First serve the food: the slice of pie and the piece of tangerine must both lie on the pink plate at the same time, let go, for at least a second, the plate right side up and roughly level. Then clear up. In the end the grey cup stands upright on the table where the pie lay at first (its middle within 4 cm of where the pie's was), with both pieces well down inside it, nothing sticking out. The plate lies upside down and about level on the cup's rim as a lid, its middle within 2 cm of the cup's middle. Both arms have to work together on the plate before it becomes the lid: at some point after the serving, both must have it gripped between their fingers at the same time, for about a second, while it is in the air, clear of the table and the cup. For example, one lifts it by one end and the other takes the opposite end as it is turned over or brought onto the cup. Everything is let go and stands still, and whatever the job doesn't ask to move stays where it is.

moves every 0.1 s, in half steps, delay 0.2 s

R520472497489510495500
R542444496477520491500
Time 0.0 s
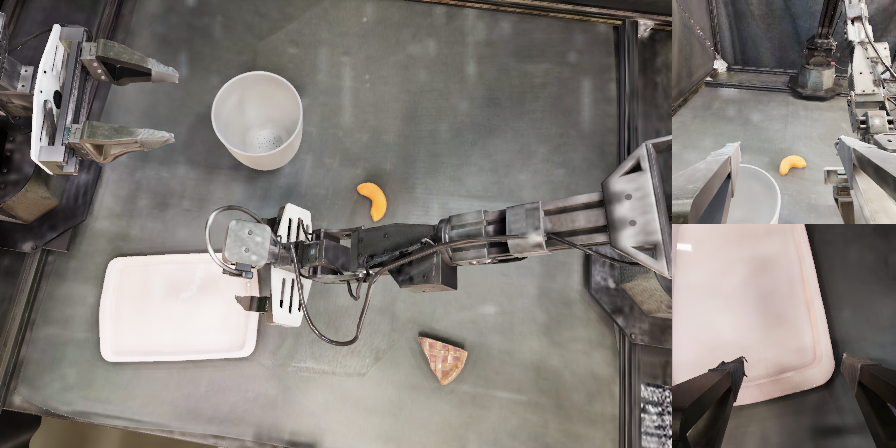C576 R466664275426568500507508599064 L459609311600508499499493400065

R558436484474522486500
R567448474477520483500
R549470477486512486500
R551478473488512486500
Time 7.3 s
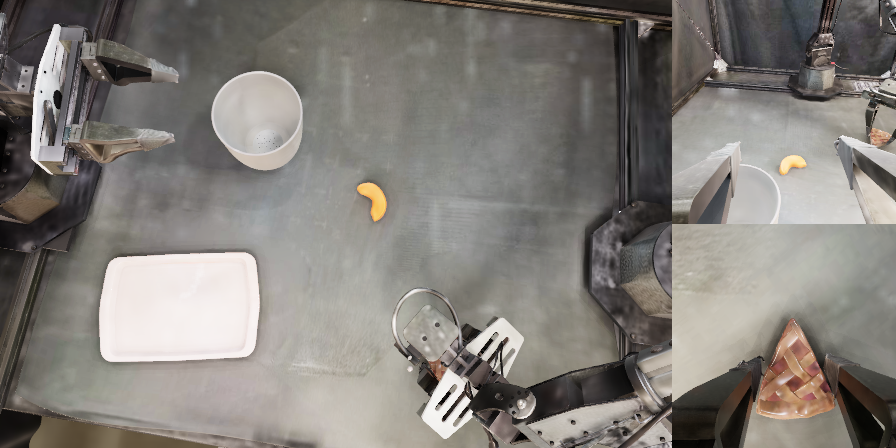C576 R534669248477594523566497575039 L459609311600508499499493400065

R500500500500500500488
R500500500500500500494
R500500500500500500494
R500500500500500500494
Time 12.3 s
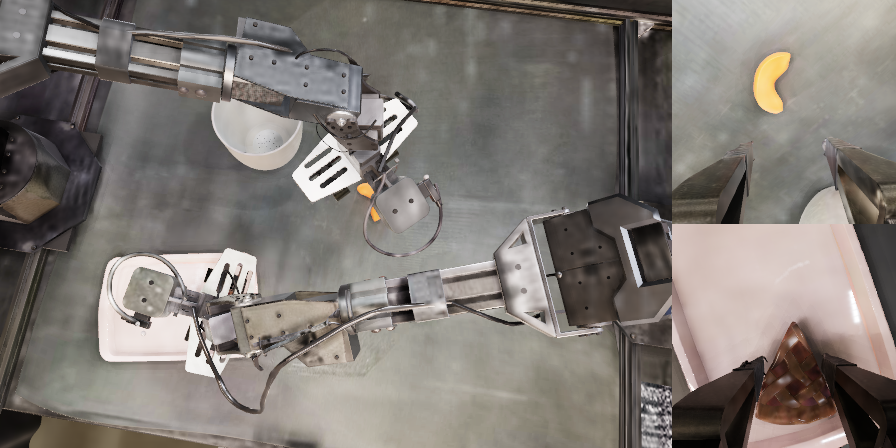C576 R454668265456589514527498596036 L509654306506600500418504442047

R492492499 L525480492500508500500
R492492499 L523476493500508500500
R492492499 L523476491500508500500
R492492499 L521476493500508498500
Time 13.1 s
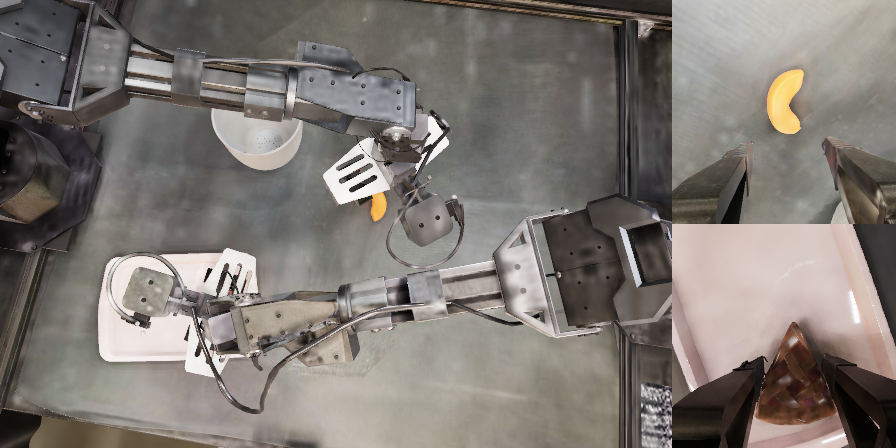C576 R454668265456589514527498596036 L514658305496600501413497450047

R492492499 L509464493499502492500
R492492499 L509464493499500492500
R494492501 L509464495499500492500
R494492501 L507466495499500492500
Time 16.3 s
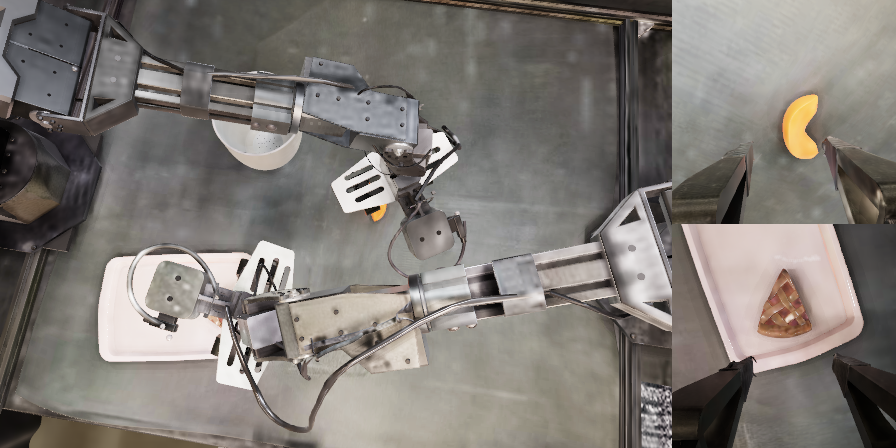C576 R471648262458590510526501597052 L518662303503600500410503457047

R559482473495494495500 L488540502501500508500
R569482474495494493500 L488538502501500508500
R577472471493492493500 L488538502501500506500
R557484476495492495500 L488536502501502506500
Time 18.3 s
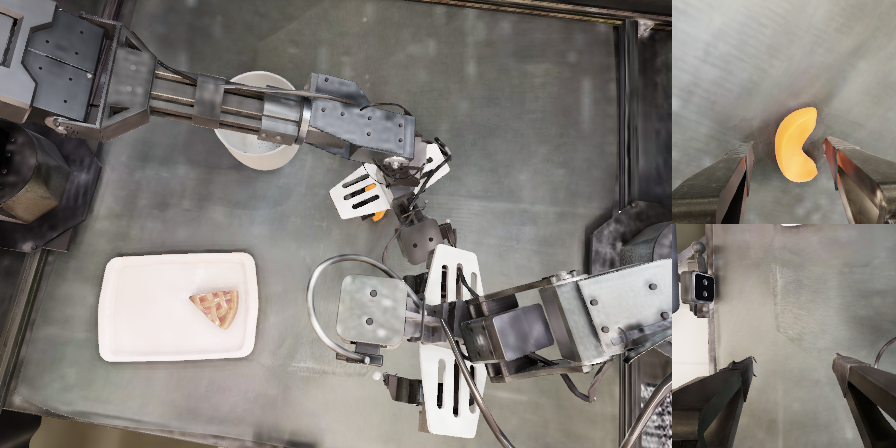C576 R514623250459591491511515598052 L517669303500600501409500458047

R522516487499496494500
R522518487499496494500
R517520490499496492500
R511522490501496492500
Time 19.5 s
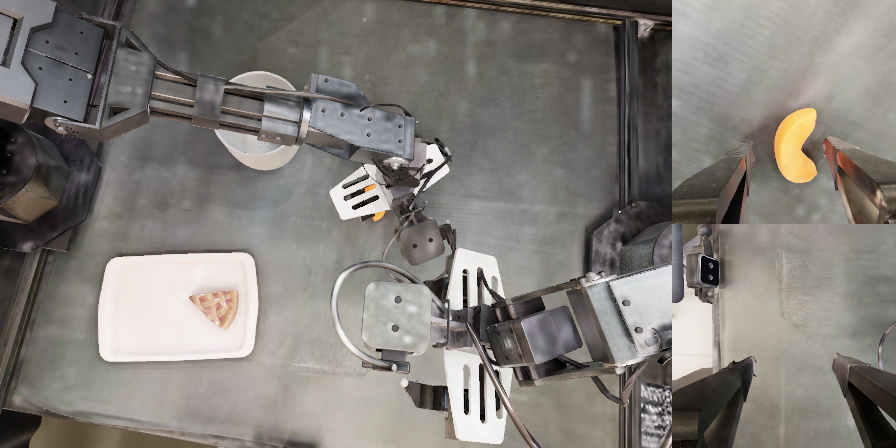C576 R518623249461591489509516598052 L517669303500600501409500458047

hold
hold
hold
hold
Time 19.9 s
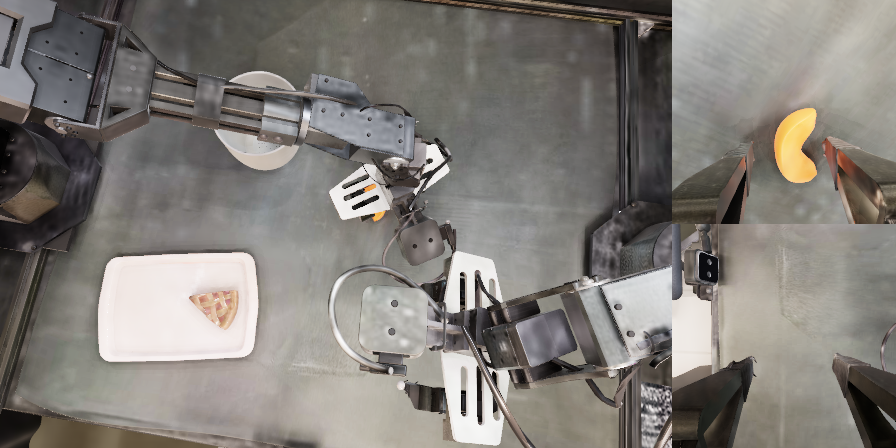C576 R518624248462592489509516598052 L517669303500600501409500458047

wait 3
L500504500500500500494
L500506500500500500494
L500504500500500500488
L500502502500500500488
L502500500500500500488
L502500500500500500488
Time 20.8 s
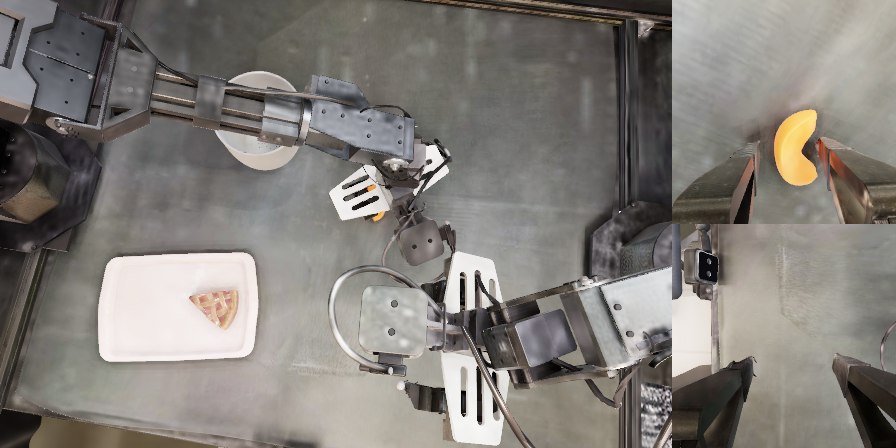C576 R518624248462592489509516598052 L517670303500600501409500458032

L502500500500500500488
L502498500500500500488
L502498500500500500489
L502498500500500498489
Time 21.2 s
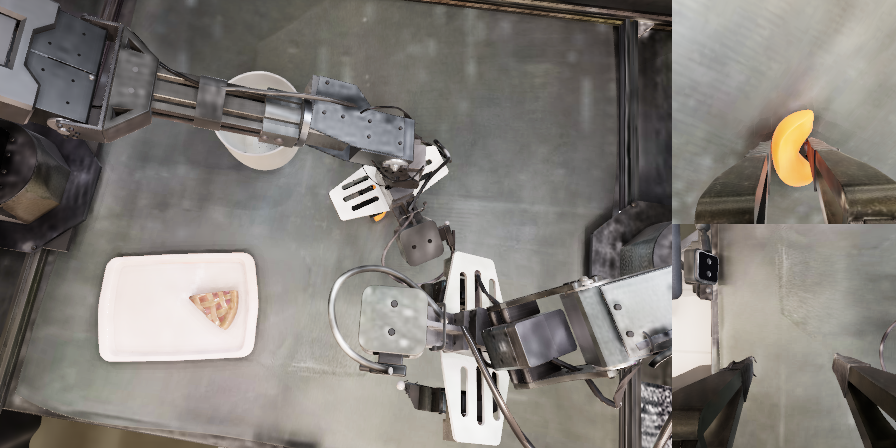C576 R518624248462592489509516598052 L517670303499600501409500458021

L502498502500500498494
L502498500500500498494
L502498500500500500494
L502498500500500500504
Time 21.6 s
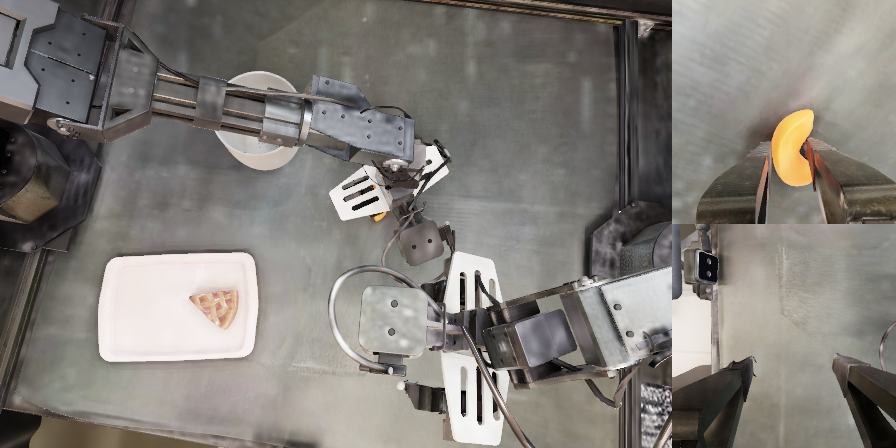C576 R518624248462592489509516598052 L517670303499600501409500458021

L496456499
L489412495
L467412484500496502500
L450428473500492500500
L432458465501492504500
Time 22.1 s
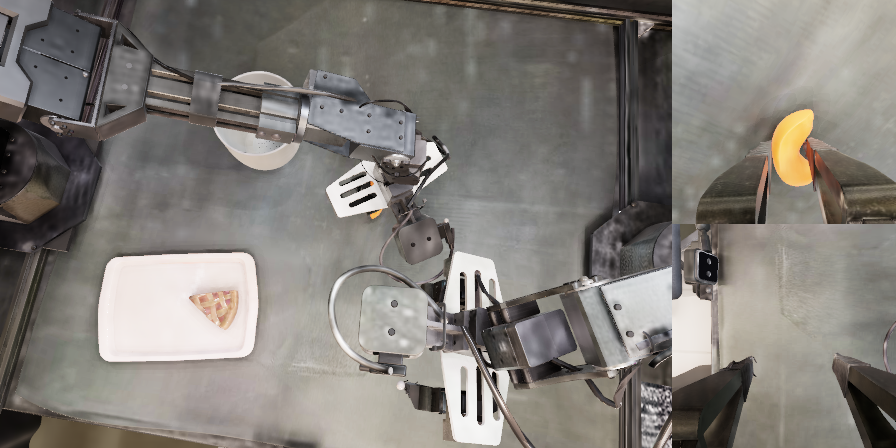C576 R518624248462592489509516598052 L514662302497600501410498457021

L424476462501492506500
L422484465501492506500
L420488465501492504500
L421490467501494504500
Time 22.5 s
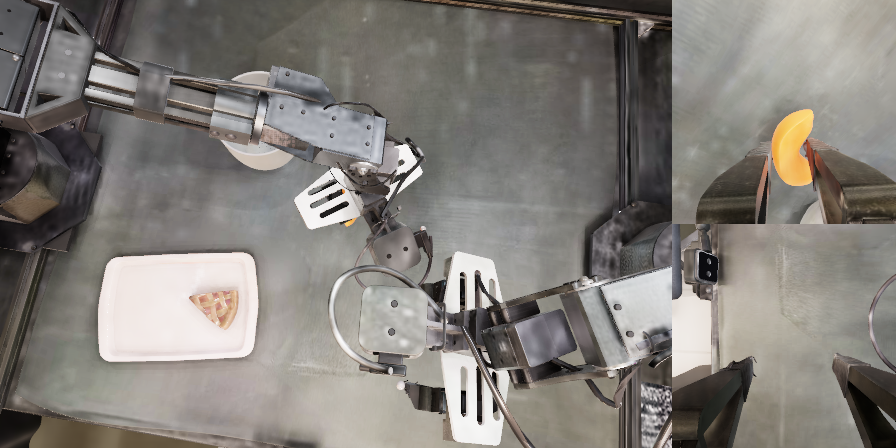C576 R518624248462592489509516598052 L503659297494600502412495453021

L418490465501494504500
L418492465503494504500
L418494465
L419496467502496502500
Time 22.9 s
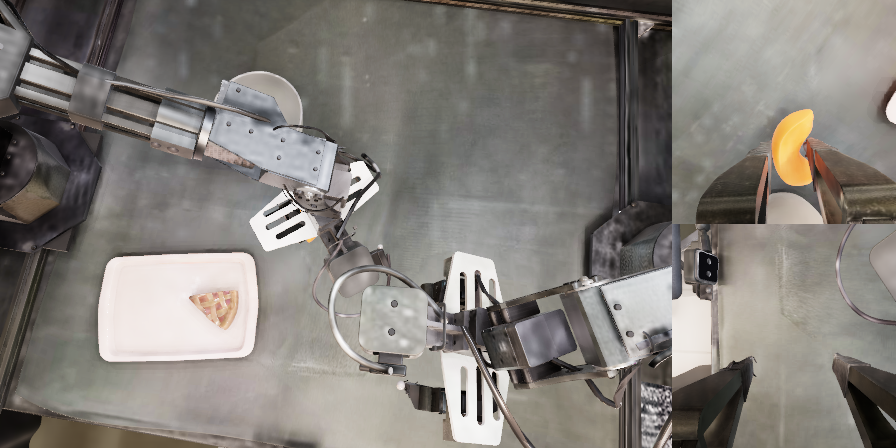C576 R518624248462592489509516598052 L488658291491600502415493448021

L419496469
L417496469
L417498467502498500500
L417498467
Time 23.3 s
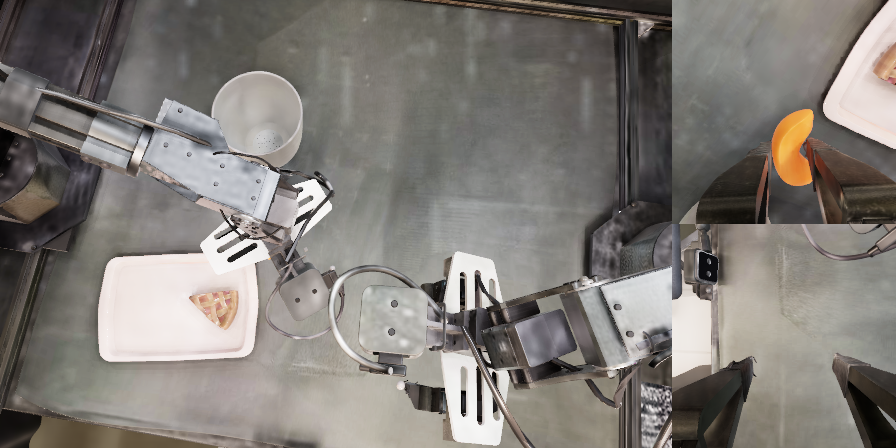C576 R518624248462592489509516598052 L476657285490599503416493447021

L419500467502502498500
L417502469
L417502471502502498500
L417502471502504498500
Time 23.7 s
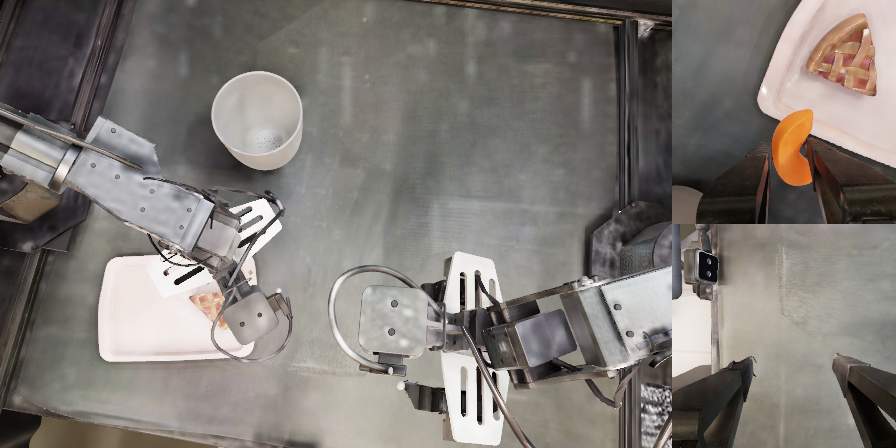C576 R518624248462592489509516598052 L461656278492600503416495447021

L419504471500506498500
L419506471500508498500
L417506473499510496500
L417506473499512496500
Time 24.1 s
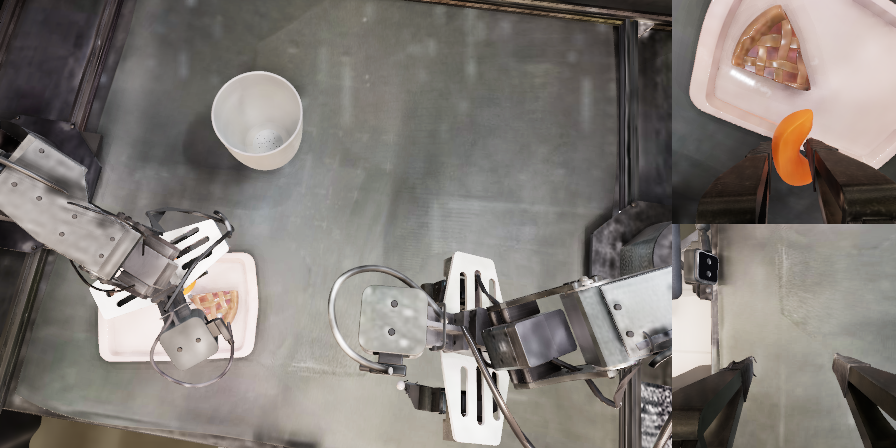C576 R518624248462592489509516598052 L447656273495600503414497449021

L419508473497512496500
L445510486500508498500
L463528493500506498500
L471542498
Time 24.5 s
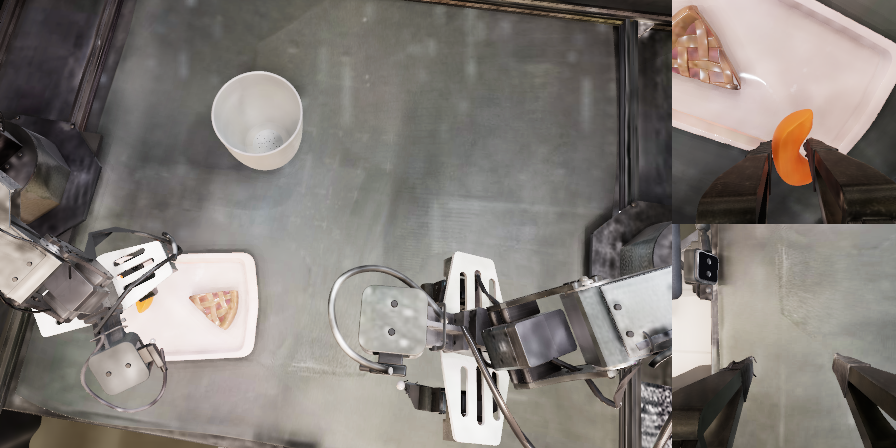C576 R518624248462592489509516598052 L435656267499600500410499456021

L473548498502504500500
L473546498
L480538501
L487532506
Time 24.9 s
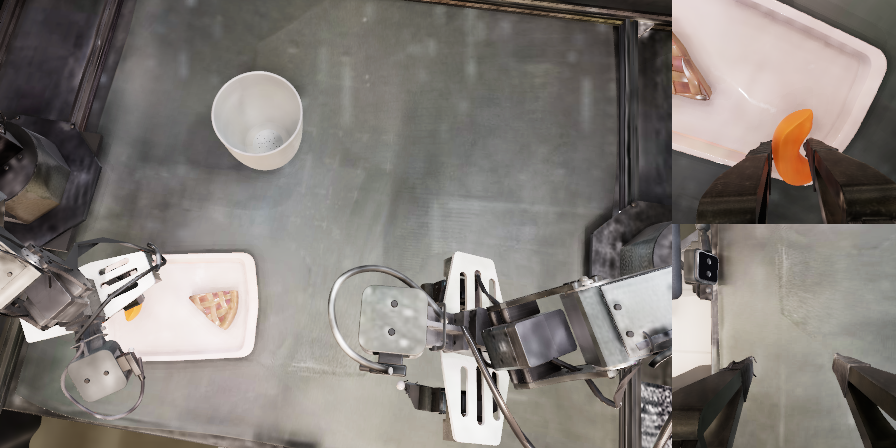C576 R518624248462592489509516598052 L431661265501600498410500457021

L491532507
L491532509
L491532509
L493532509
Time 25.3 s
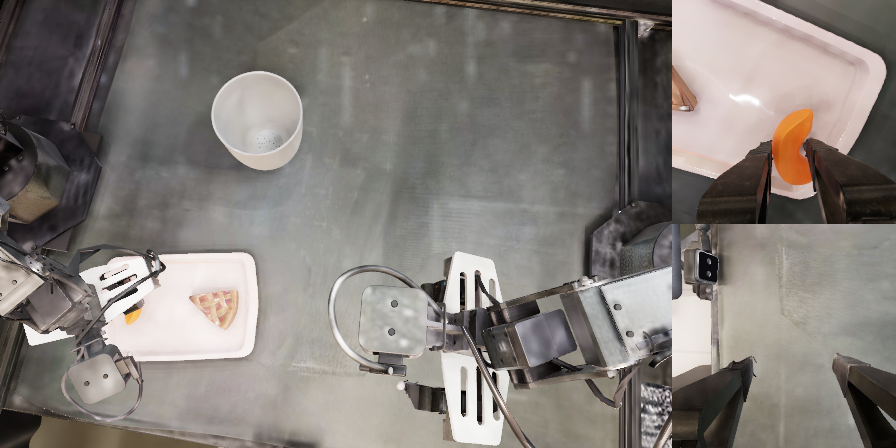C576 R518624248462592489509516598052 L430664264501600498410500457021

L493532511
L491528509
L492522511
L492516511
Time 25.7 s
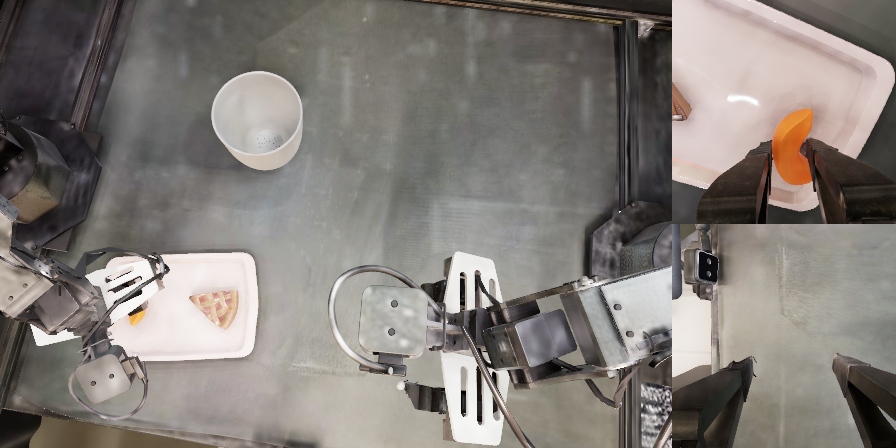C576 R518624248462592489509516598052 L430667264501600498410500457021

L492514511
L491512509
L491512509
L495510507
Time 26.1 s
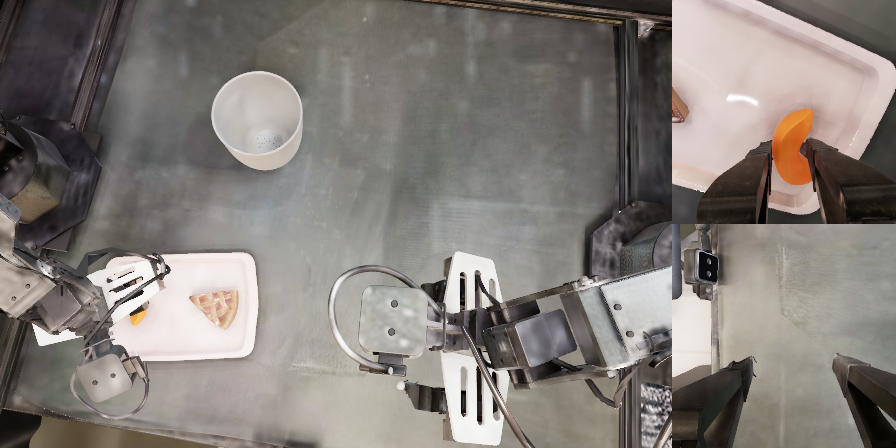C576 R518624248462592489509516598052 L430668265501600499410500457021

L497506505
L499504504
L498502502
hold
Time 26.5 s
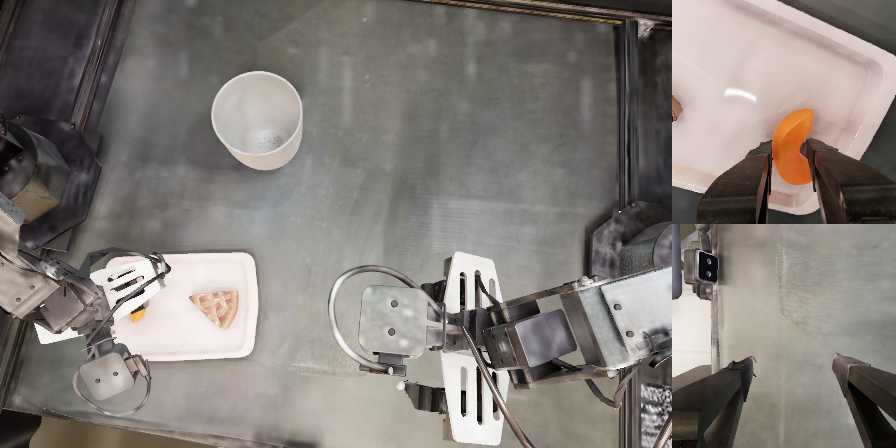C576 R518624248462592489509516598052 L430669265500600500410500457021

L496502503
hold
hold
L500500502500500500528
L500500502500500500528
L502500500498500500518
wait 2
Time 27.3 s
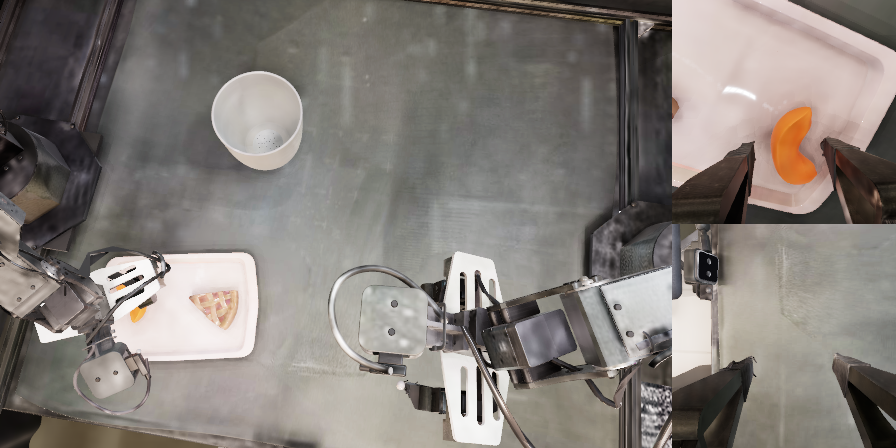C576 R518624248462592489509516598052 L429670266499600501410500457047

hold
hold
L504454499500498498500
L506410501500494498500
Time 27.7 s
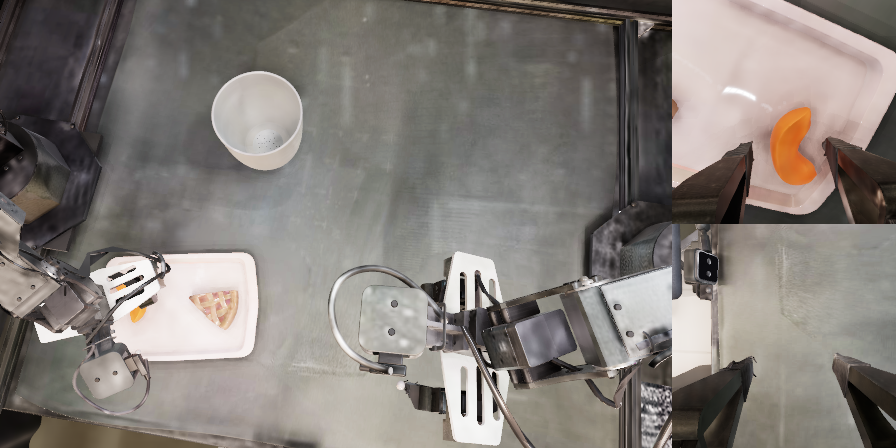C576 R518624248462592489509516598052 L429670266499600500409500458047

L523410495495480495500
L539434492495466491500
L548462493495458491500
L550476493492456489500
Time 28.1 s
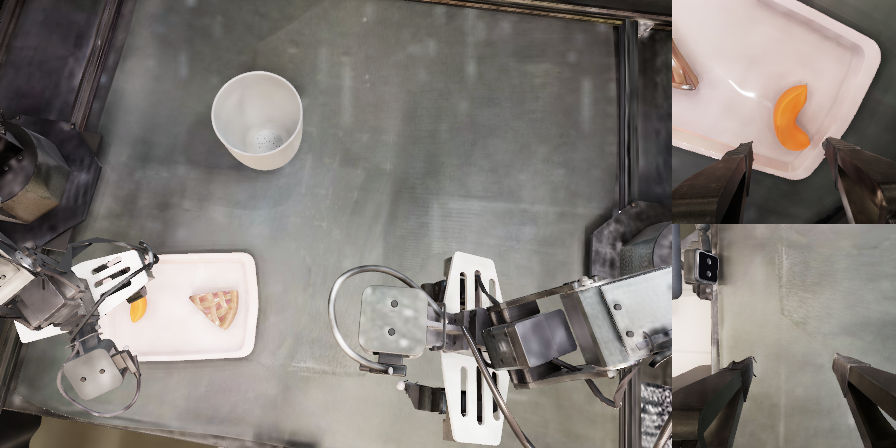C576 R518624248462592489509516598052 L430659266500600500413500452047

L552484495492456489500
L551490493492456489500
L553490492492458489500
L551490493492458489500
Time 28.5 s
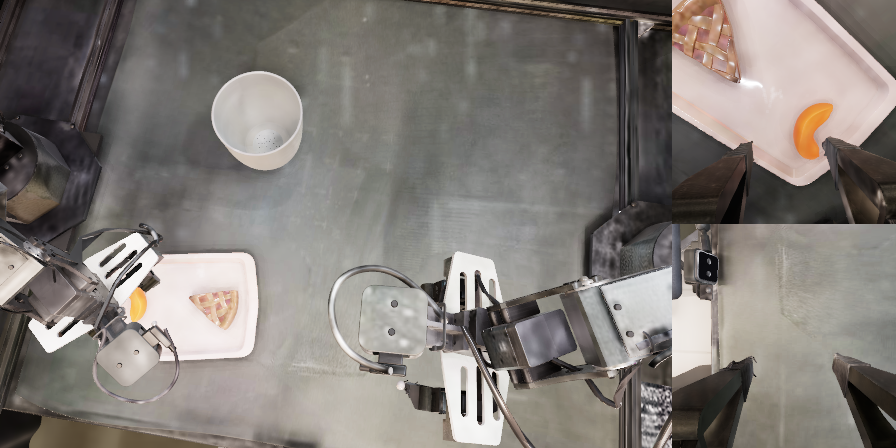C576 R518624248462592489509516598052 L436656266504600498429502430047

L550490493492460489500
L546490494493466491500
L542490494493472491500
L529490494495484493500
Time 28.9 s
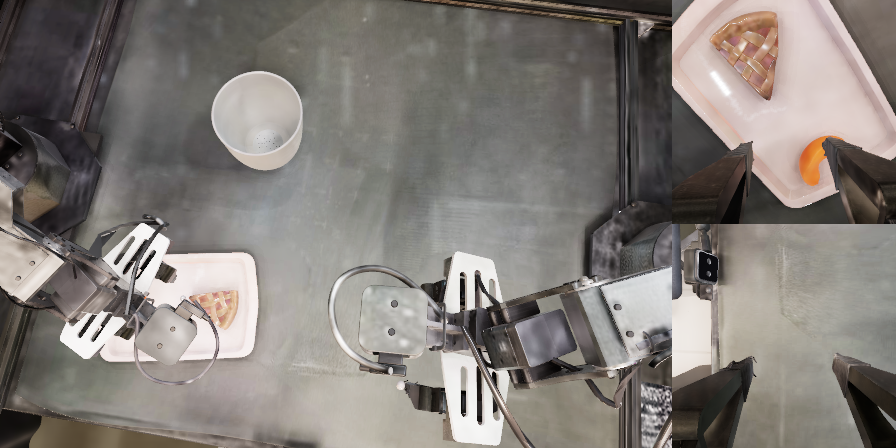C576 R518624248462592489509516598052 L444656266510599496451501413047

L527490494497486494500
L527490494497486494500
L529490494495482495500
L529490494495482493500
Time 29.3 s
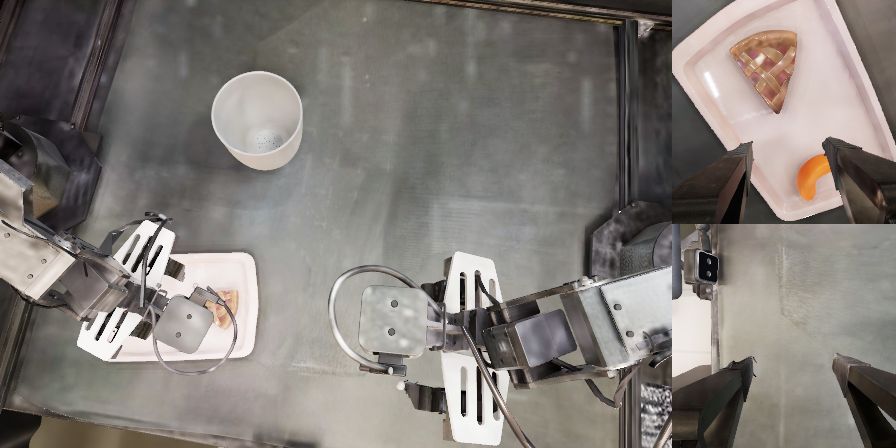C576 R518624248462592489509516598052 L446656266512599496459501409047

L530490496495482493500
L523490495495488495500
L518490495497494494500
L515490494
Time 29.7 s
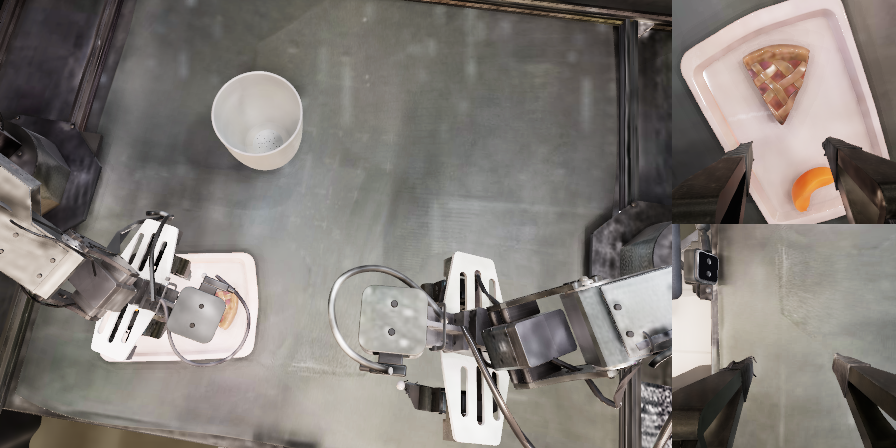C576 R518624248462592489509516598052 L449656266514599495469500405047

L513490494
L511490494
L511490494
L509492495
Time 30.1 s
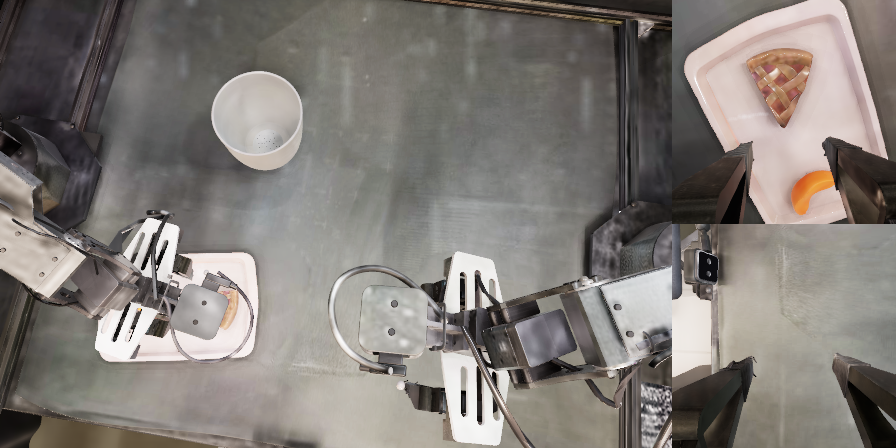C576 R518624248462592489509516598052 L450656266515599495470500405047

L506494497
L504496497
hold
hold
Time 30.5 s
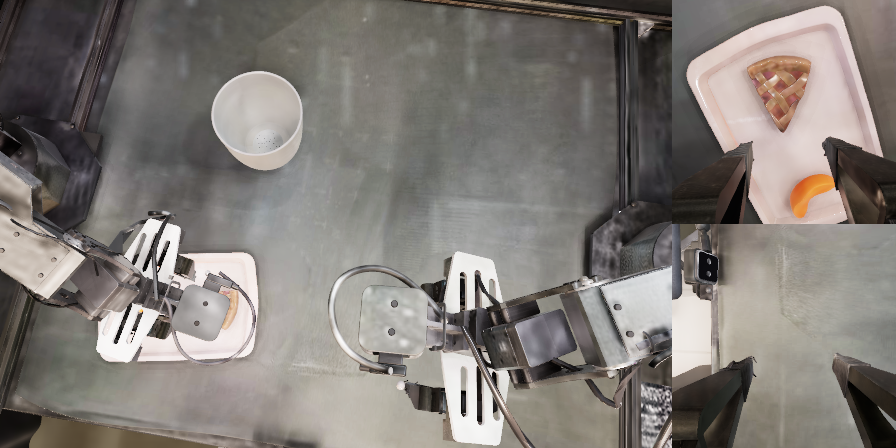C576 R518624248462592489509516598052 L451655266516599494471499404047

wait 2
L512522498500500500515
L520542501500498500515
L519540503500496502508
L513538504
